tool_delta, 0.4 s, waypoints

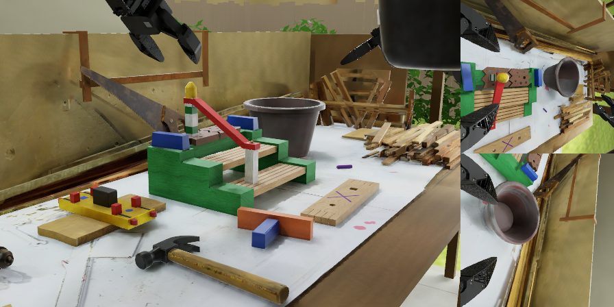R 311 99 1488, -79 57 20, 25 1 97, 92. L -102 73 1103, 42 70 58, 81 0 -59, 92. Camera 351, 0 23 97, 100 0 0

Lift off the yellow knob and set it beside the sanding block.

L477500562499500500455
